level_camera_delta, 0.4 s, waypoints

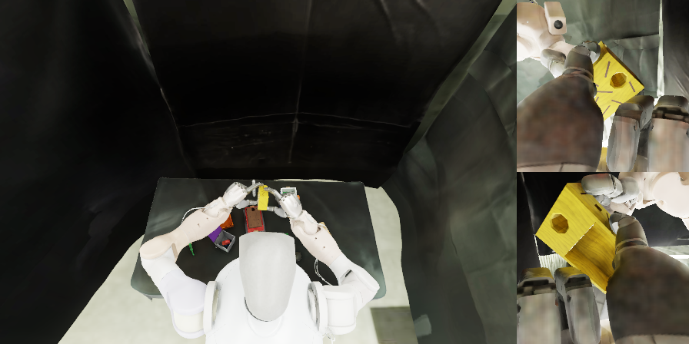R 28 1081 583, -87 18 46, -13 82 -56, 66, tips -55 -60 202, -53 -140 201, -22 -78 97, -3 -80 91, 16 -85 80. L -4 1103 620, 87 36 34, 12 -82 56, 64, tips -52 62 198, -52 141 199, -25 78 97, -3 80 93, 15 86 83. Camera 1352, -1 83 56, 100 1 0

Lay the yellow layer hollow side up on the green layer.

R500500500500500500456i500500500 L500499500500500500503t499499500i500500500r500500500
